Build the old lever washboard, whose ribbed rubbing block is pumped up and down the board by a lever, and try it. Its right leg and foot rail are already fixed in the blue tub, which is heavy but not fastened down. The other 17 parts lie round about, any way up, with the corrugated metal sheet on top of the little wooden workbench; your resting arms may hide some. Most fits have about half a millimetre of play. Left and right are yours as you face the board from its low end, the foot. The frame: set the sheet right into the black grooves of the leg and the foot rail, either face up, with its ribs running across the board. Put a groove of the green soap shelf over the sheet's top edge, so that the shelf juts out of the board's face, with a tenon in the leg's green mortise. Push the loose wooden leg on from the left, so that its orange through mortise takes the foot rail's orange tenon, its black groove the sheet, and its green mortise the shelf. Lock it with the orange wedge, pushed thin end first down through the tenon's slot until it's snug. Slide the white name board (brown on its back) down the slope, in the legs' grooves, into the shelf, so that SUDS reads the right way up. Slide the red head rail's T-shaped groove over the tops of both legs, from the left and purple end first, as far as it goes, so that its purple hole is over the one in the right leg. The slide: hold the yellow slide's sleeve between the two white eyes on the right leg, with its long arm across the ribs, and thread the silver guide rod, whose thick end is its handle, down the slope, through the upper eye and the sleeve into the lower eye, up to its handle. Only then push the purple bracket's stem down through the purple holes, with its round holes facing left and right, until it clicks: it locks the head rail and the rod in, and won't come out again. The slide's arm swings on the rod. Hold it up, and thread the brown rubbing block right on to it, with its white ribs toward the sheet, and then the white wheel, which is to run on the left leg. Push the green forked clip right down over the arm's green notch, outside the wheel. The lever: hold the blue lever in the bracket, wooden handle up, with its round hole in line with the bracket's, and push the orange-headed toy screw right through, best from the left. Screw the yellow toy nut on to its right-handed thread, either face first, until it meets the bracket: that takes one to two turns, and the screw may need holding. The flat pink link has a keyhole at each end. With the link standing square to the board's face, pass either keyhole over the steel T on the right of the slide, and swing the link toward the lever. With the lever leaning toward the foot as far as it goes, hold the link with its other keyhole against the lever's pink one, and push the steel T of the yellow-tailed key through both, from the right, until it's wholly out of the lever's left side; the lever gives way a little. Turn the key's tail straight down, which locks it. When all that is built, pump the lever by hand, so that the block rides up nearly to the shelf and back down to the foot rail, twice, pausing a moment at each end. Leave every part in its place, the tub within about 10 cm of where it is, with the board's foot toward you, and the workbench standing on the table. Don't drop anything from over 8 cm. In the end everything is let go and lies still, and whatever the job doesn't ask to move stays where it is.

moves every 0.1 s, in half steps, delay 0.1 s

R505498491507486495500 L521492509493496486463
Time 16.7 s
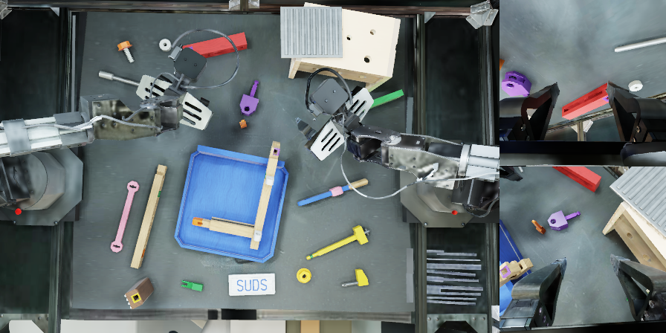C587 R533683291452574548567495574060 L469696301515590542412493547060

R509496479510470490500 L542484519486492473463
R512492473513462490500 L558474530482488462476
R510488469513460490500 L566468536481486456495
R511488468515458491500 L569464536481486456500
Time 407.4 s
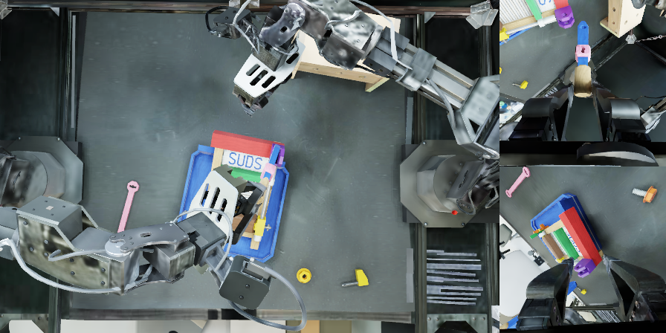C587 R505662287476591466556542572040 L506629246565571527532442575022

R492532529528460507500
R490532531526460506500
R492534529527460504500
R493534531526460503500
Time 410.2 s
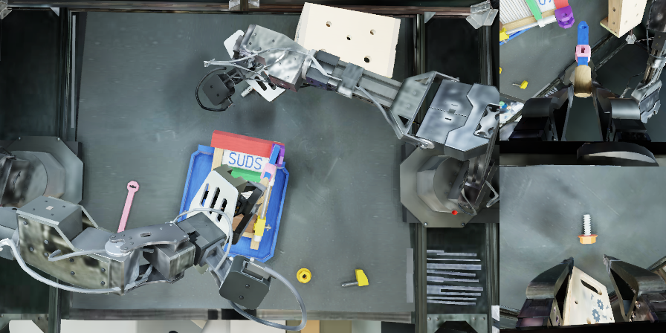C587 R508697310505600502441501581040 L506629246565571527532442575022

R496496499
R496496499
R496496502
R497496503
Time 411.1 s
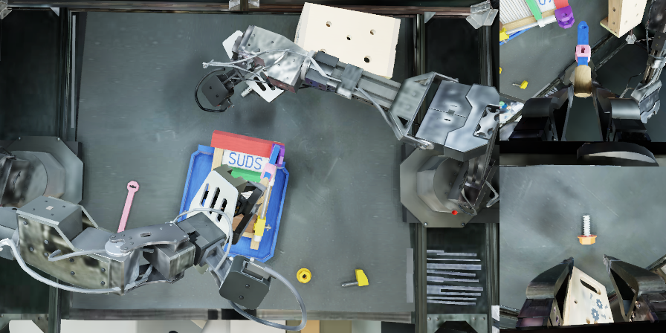C587 R507697310505600503440500580040 L506629246565571527532442575022

R505552504501500498500
R510550500
R510534500
R510530498
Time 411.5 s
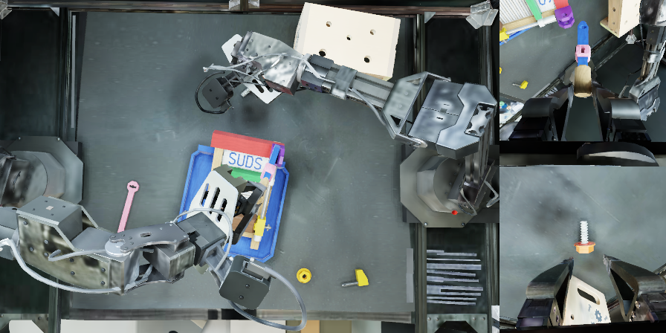C587 R506704311504600504440499580040 L506629246565571527532442575022

R510528498
R511530499
R511526499
R511526499
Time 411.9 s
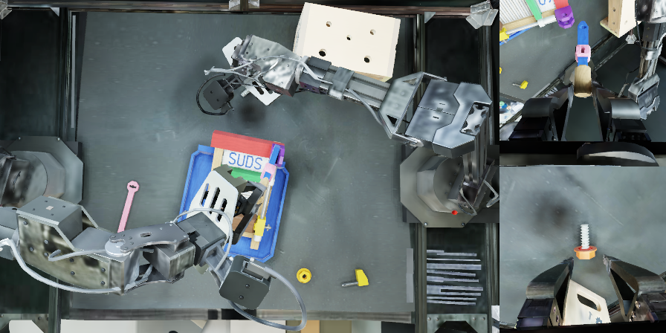C587 R506707311504600504440499580040 L506629246565571527532442575022

R511526499
R510524498
R508518499
R510514498
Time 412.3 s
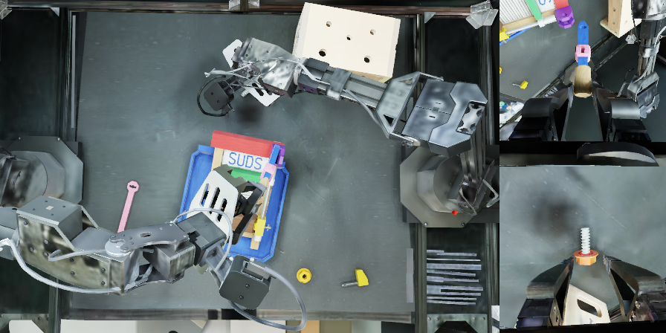C587 R506710311504600504439499580040 L506629246565571527532442575022

R510510498
R511508499
R511508499
R510508498
R508506499
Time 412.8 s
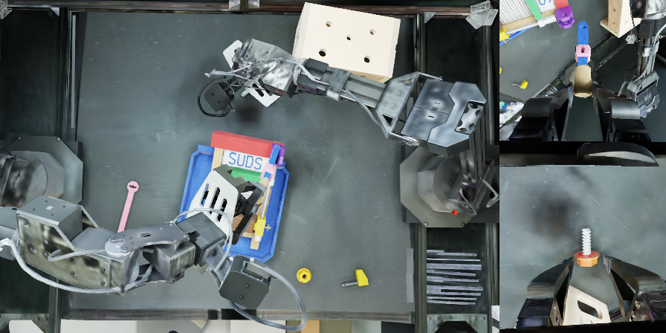C587 R507711311505600504440500580040 L506629246565571527532442575022

R504502501
hold
hold
hold
R502500501500500500460
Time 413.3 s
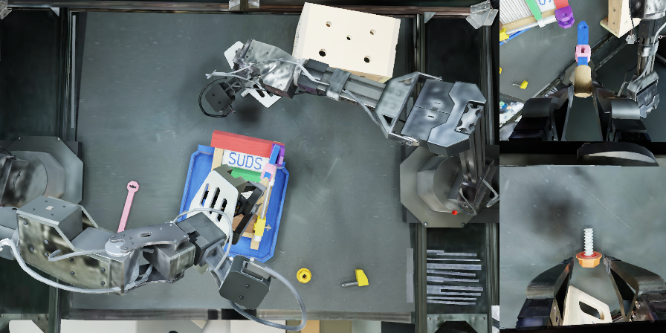C587 R507711311505600504440500580040 L506629246565571527532442575022

R502500501500500500460
R502500501500500500474
R502500501502500501475
R500500500502500501475
R499500502502500501475
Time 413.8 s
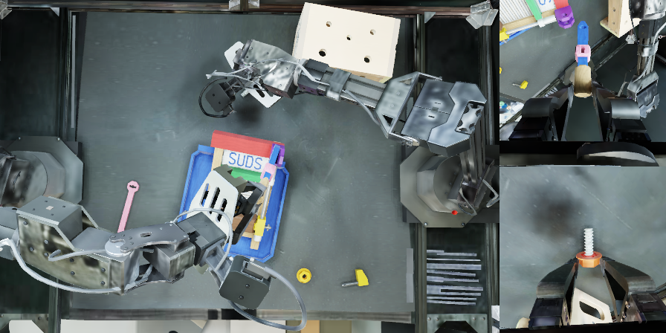C587 R507711311505600504440500580026 L506629246565571527532442575022

hold
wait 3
R503464497 L511480499488490505490
R505430494499502502490 L524458496477478509490
R507406488499506502490 L528470497474476510490
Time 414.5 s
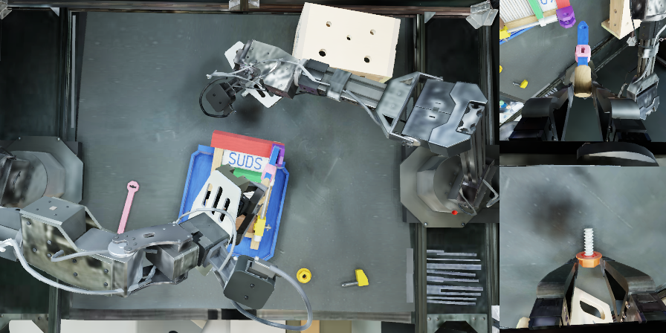C587 R509709310507600503440502580026 L508626246561574526529448580022

R504392483499510507490 L524494496477480507490
R501392483500510510490 L522512495479484506490
R502394476498512512490 L517520498485488503490
R504398470498512512490 L513524500490492502490
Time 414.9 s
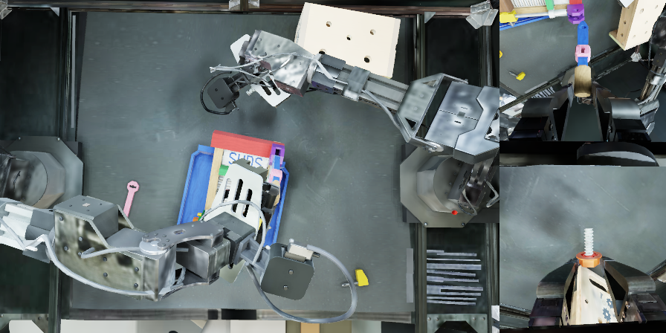C587 R511694307506600501446502584026 L512628246555580524521459589022

R509402466498514512490 L512526502492496501490
R506424471498510509490 L507526501496498502490
R508430465496510507490 L503516500
R512426460496512507490 L500508497
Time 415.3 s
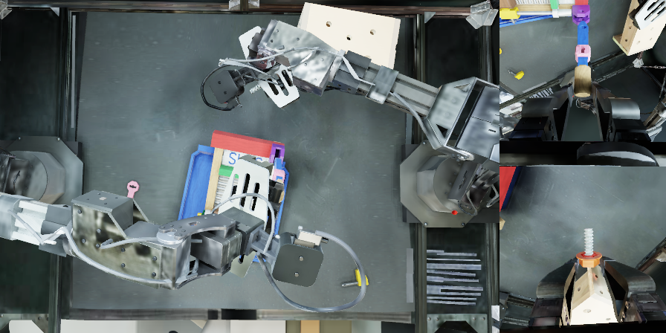C587 R513682304502600499454501589026 L513631247554581523518462591022

R515414453497514510490 L500504497
R512432460498510509490 L500504497
R514436457496512507490 L500504497
R519436451494516508490 L500504497
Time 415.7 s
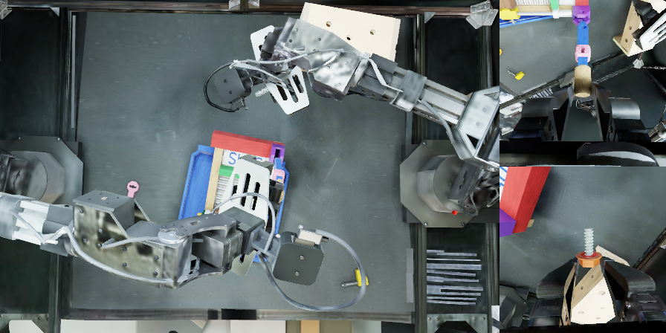C587 R516672298498600498463501593026 L513631247554581523519462591022

R523426444494518511490
R515444456495512509490
R517452447495516509490
R525458438494522511490
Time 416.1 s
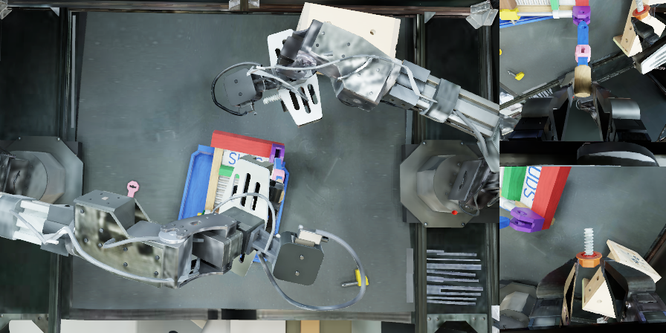C587 R520662291494600495474503597026 L513631247554581523519462591022

R529454433493522512490
R530470429491524514490
R532488426491528514490
R526498433493524512490
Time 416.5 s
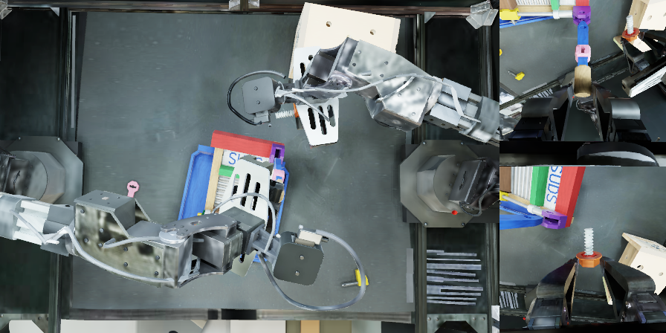C587 R527658280486599493492506599026 L513631247554581523519462591022

R525516435493522512490
R526534436493524512490
R526542433493524512490
R521548442494520511490
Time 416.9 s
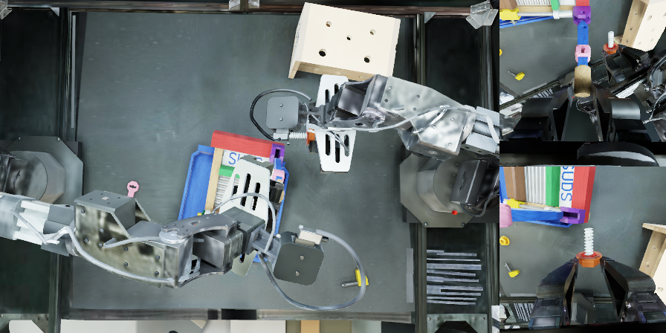C587 R532662269479597492508510599026 L513631247554581523519462591022

R514548452494514508490
R509544464495510506490
R506538471496510505490
R505532475497508503490
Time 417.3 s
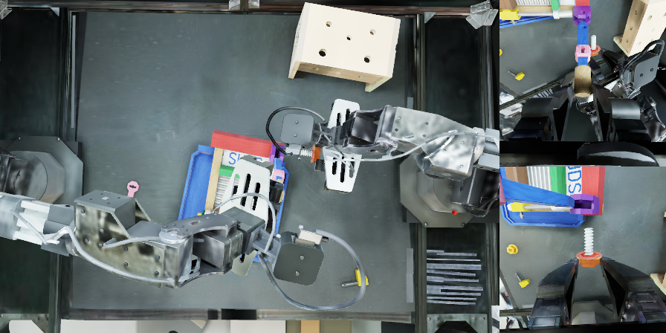C587 R535670263474596491517513598026 L513631247554581523519462591022

R500518482
R495514488
R490516490500500503490
R489518491
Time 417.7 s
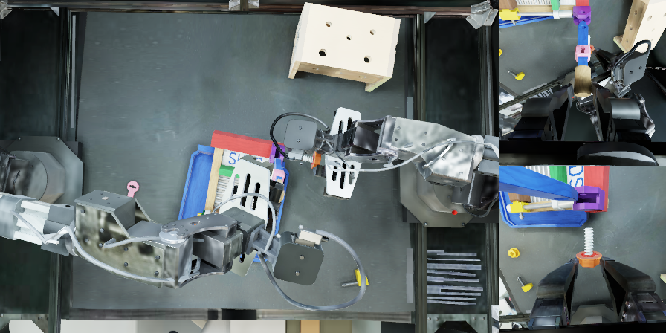C587 R535673261473596492520514597026 L513631247554581523519462591022

R489520491499500502490
R489520491499502502490
R489522491
R490518490
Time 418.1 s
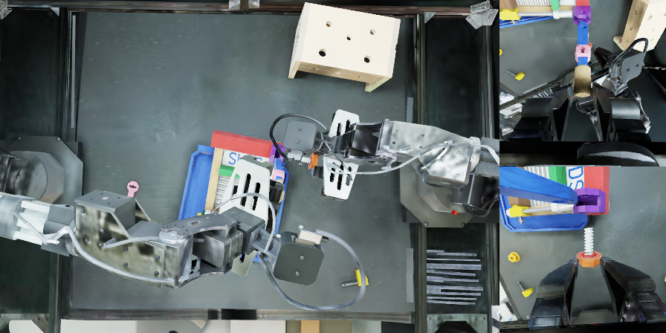C587 R534675261470595492521515597026 L513631247554581523519462591022

R492512494
R492510494
R494508495
R495508493
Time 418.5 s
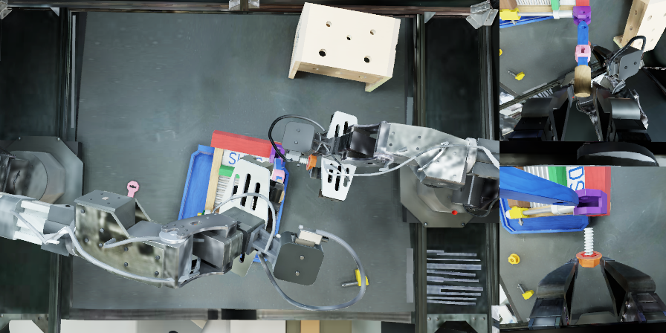C587 R534676260470595492522515597026 L513631247554581523519462591022

R497508495
R495506496
R497502497
hold
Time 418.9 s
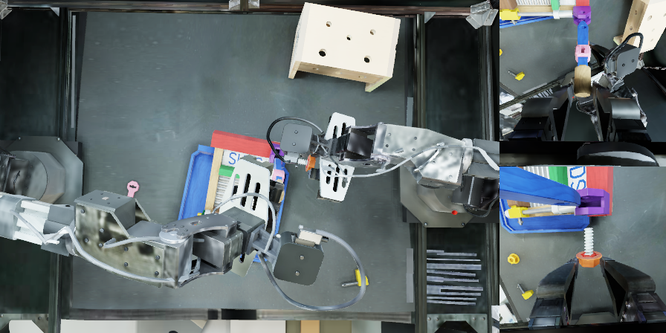C587 R533677260471595492521515597026 L513631247554581523519462591022

hold
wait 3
L502506501
L503512503
L502510504
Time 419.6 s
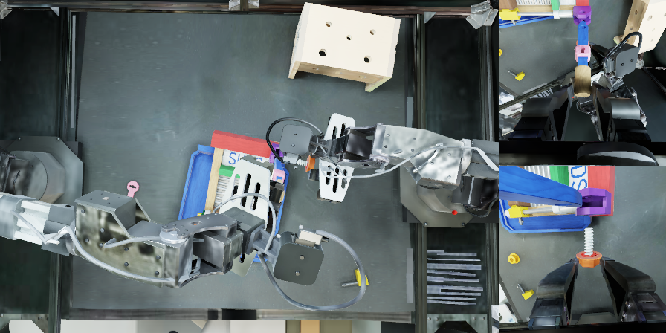C587 R533677259471595492521515597026 L513632247554581523519462591022

L500504503
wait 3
L499500504
L499500504
L499500507
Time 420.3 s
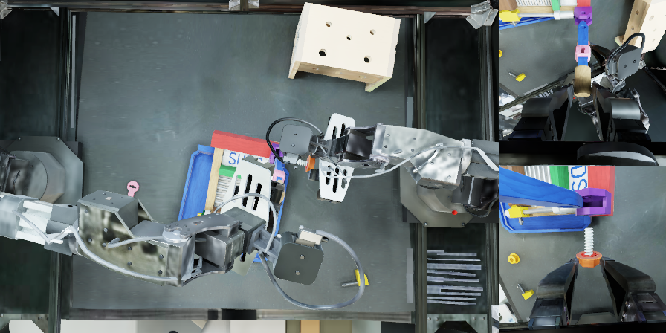C587 R533677259471595492521515597026 L514633247554581523519462590022

L501498506
L499496507
L499496507
L499496507
L499496504
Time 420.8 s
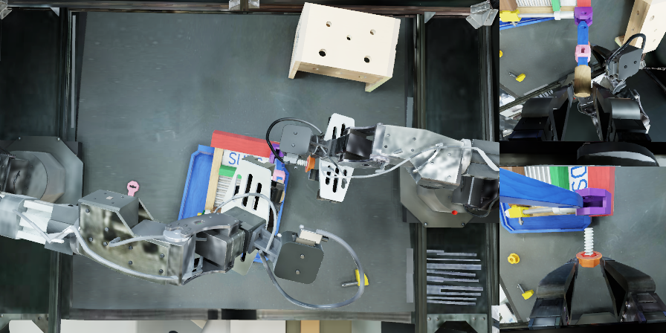C587 R533677259471595492521515597026 L514633247554581523519462591022

L499496502
L499496502
L499496502
L500496500
L499496502
L500496500
L500496500
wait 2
L500500500
L499502502
L499508504
L501514506
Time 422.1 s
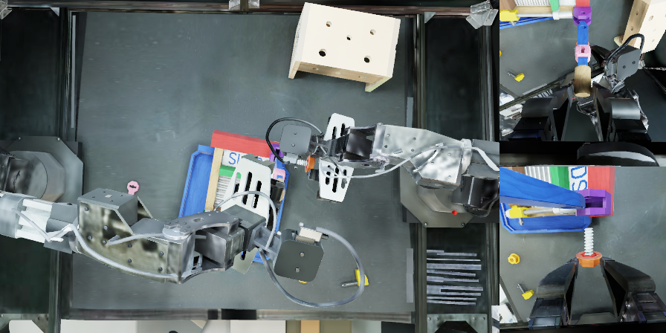C587 R533677259471595492521515597026 L514633247554581523519462591022

L501518508
L501520506
L501520508
L504526508
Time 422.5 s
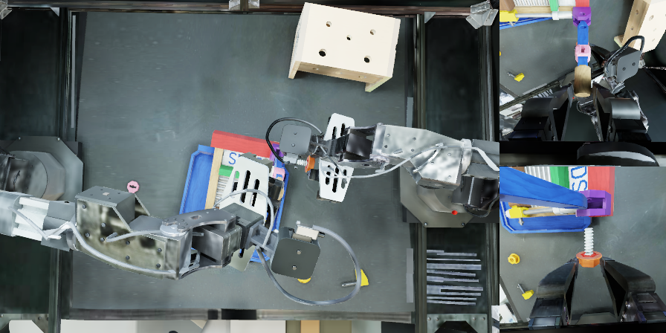C587 R533677259471595492521515597026 L513634248555580522519462590022

L504532511
L502528510
L502526507
L502526504
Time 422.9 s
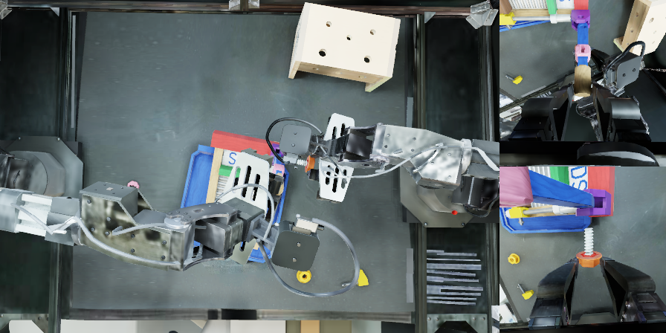C587 R533677259471595492521515597026 L514637249555581523519462590022

L502522504
L501522506
L502522504
L502520504
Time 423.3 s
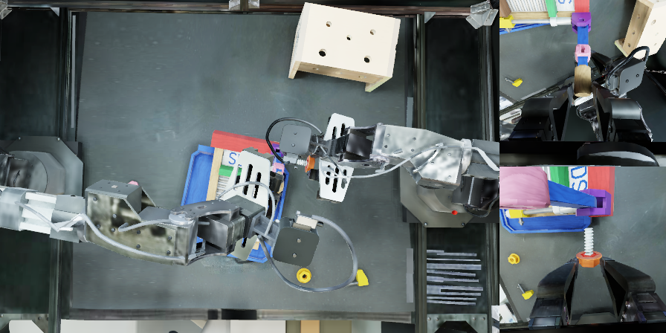C587 R533677259471595492521515597026 L514640250554581523519462590022

L500514503
L499508502
L498506499
L500504500
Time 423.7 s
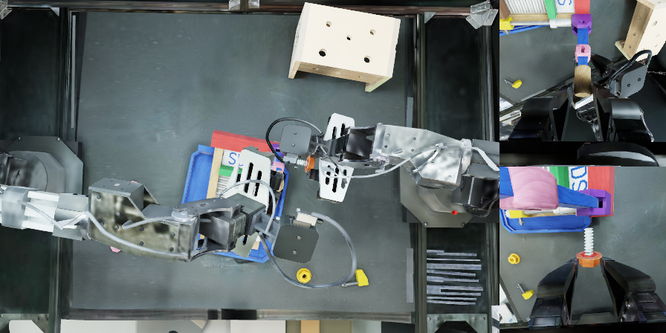C587 R533677259471595492521515597026 L514641251554581523519462590022

L500504500
L498506499
L500504500
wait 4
L500504500498498499490
hold
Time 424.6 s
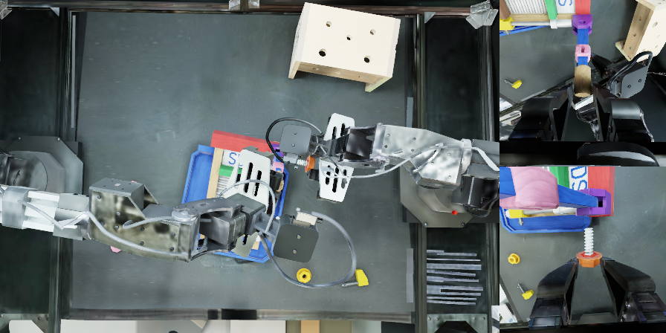C587 R533677259471595492521515597026 L514642251554581523519462591022

hold
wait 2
R495502503
R490504502500500503490
R489504504
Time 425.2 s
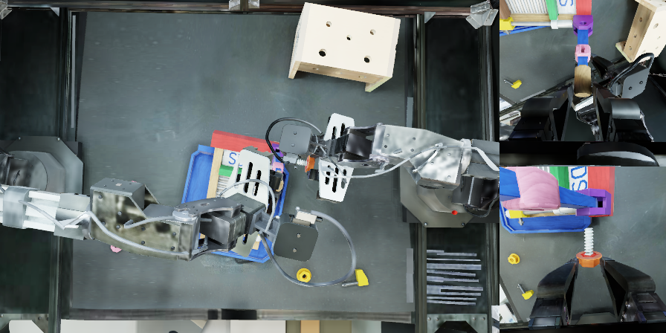C587 R533677260471595492521515597026 L514642251554581523518462591022

R487502503
R485502503
R487500503
R492500501
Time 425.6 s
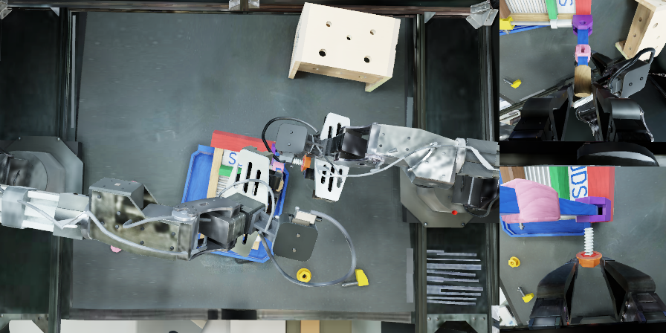C587 R531677260470595492521515597026 L514642251554581523518462591022

R496500499
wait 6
R497500503
R494500501
R493500502
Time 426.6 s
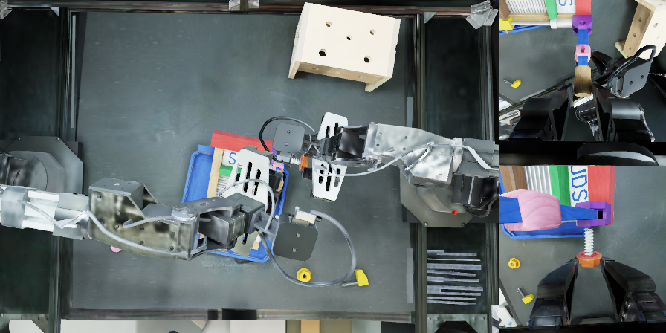C587 R530677260470595492521515597026 L514642251554581523518462591022

R492500501
R487500503
R485498503
R500500500
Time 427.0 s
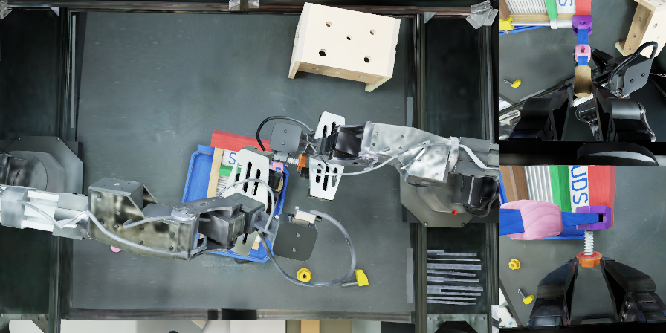C587 R529678260471595491521515597026 L514642251554581523518462591022

R500500500500500500490
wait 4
L500502500501502498490
hold
hold
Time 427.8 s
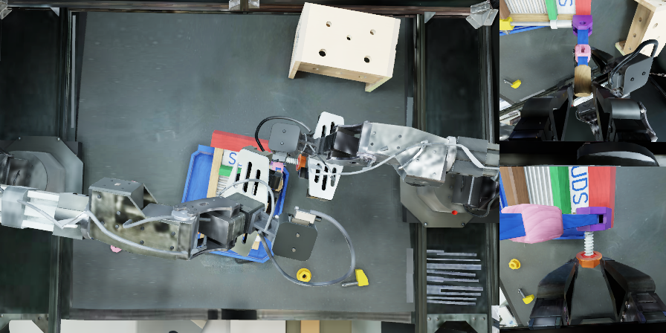C587 R529678260471595491521515597026 L514642251555581523518462591022

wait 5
R494500501
R489500504501498498490
R485500503
R483500505
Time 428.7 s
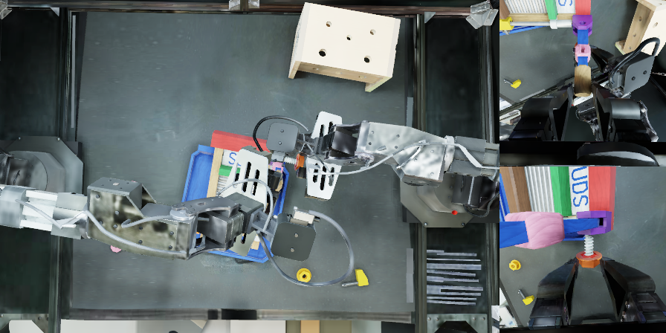C587 R527677261471595491520515597026 L514642251555580523518462591022

R487500503
R487502503
R486500504
R487502503
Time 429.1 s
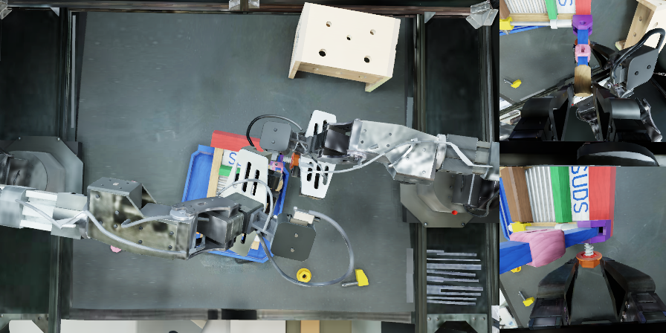C587 R525677261472595491520515597026 L514642251555580522518462591022

R486502504
R483502505
R486502504
R500500500
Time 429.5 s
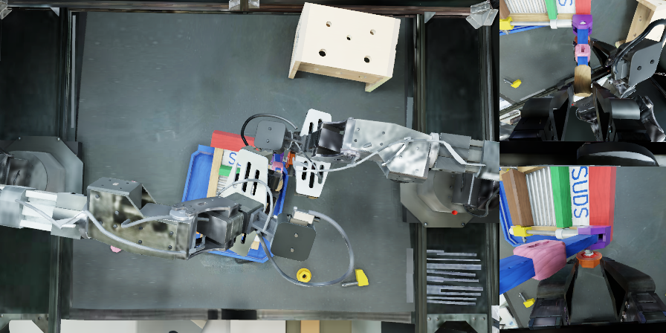C587 R523677261472596491520515597026 L514642251555580522518462591022

R500500500
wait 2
R497500500
R494500501
R487500503
R483500502
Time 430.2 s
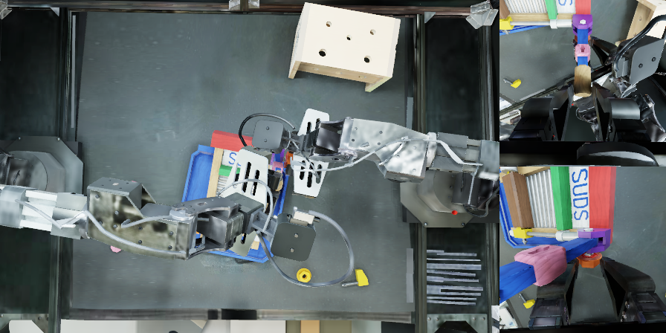C587 R523677261472596491520515597026 L514642251555580522518462591022

R483498502
R500500500
R500500500
hold
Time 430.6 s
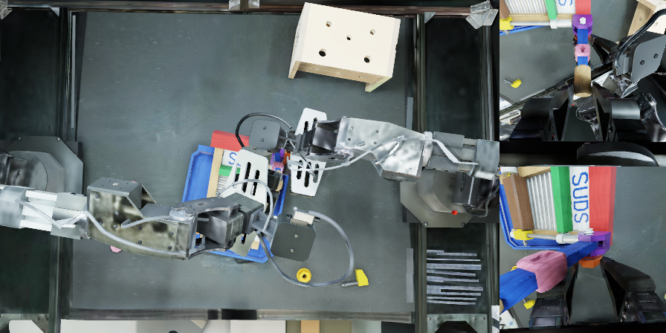C587 R522677262472596491520515597026 L514642251555580523518462591022

hold
R499500502
R496500502
R492498501
R487500503
R489500504
R490500502
R492500501
R493500502
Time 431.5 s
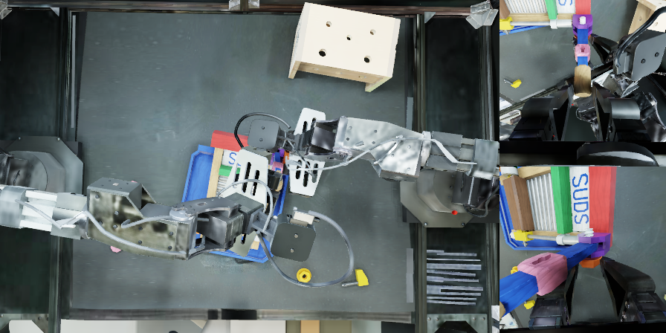C587 R521677262473596491520515597026 L514642251555580523518462591022

R493500502
R492500501
R493500502
R492500504
R493500502
R493500502
R493500502
R493500502
R490500502
R487498503
R487498503
R487498503
R489498504
R487498503
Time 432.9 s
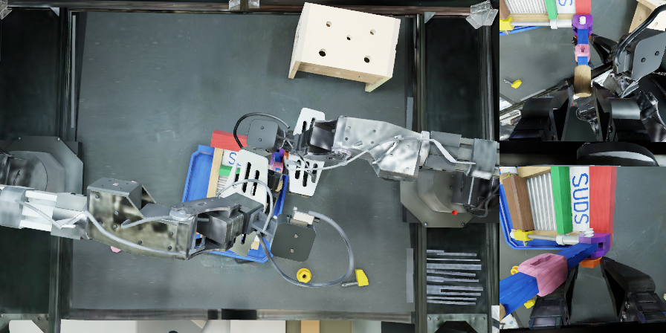C587 R521677262473596491519514597026 L514642251555580523519462591022

R489498504
R489498504
R489498504
R489498504
R489498504
R487498503 L497508482515500497490
R489498504 L493516468531500494490
R489498504 L490524458542500493490
R487498503 L490528458545500493490
R487498503 L493520471531502494490
